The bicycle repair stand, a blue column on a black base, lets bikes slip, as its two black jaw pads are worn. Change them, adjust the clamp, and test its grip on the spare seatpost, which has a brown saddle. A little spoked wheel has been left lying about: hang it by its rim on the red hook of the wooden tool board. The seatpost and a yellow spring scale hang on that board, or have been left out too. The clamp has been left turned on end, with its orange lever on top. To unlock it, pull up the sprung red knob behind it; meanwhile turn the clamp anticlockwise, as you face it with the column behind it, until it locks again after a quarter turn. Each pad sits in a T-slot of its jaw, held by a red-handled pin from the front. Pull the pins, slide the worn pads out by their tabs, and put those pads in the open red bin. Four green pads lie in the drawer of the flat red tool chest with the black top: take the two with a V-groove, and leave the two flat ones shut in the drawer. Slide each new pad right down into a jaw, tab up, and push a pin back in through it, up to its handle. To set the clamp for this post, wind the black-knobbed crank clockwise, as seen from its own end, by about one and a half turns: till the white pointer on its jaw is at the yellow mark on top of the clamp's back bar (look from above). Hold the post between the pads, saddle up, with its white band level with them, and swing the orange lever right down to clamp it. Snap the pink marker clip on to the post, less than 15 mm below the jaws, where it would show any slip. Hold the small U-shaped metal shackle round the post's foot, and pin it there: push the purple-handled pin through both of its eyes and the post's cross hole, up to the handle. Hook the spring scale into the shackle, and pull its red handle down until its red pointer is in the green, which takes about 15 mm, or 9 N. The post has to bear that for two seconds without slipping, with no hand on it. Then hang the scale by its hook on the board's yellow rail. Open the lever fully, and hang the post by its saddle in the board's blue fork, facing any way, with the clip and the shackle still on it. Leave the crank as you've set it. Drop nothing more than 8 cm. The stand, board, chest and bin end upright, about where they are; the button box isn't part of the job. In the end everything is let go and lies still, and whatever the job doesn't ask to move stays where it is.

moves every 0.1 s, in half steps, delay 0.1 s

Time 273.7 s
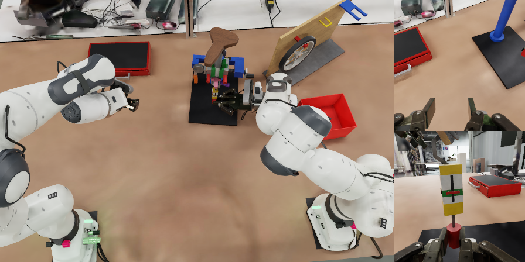C566 R516796422404520517518501598021e566695329 L432758403530577556588500453050e380649295

R502516497
R504516498
R504516498
R504516498
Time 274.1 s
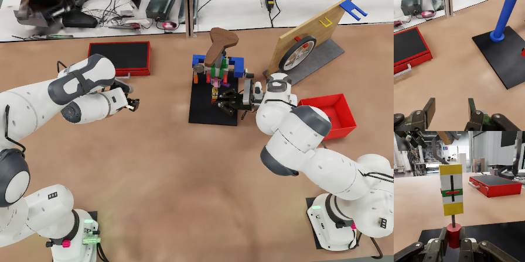C566 R515796422404520517518501598021e566695329 L432758403530577556588500453050e380649295

R504516498
R504516498
R504516498
R504516498
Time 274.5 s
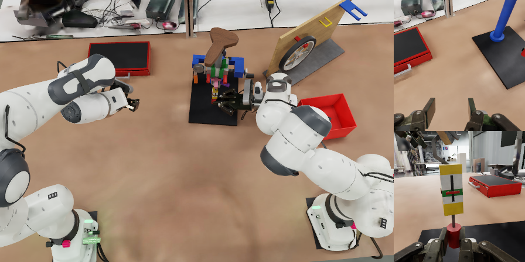C566 R515796422404520517518501598021e566695329 L432758403530577556588500453050e380649295

R504516498
R504516498
R504516498
R504516498
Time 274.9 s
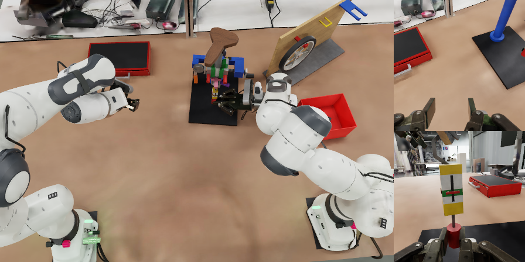C566 R515796422404520517518501598021e566695329 L432758403530577556588500453050e380649295

R504516498
R504516498
R502514497
R501510498
R501502498
R503494499
R501490498
